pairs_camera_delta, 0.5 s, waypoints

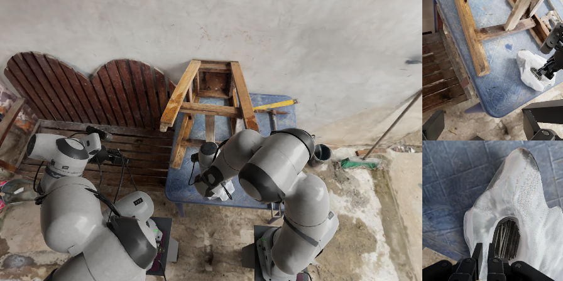R -12 210 1237, -1 51 86, 93 -32 20, 10. L -364 72 1003, 50 17 85, 81 28 -52, 88. Camera 1292, 2 -45 -89

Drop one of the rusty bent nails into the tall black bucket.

R: position x=-86 y=-2 z=+0 rotation rx=+1.5 ry=-13.3 rz=-21.4 grip=+10 | L: position x=+0 y=+0 z=+0 rotation rx=+0.0 ry=-0.1 rz=+0.0
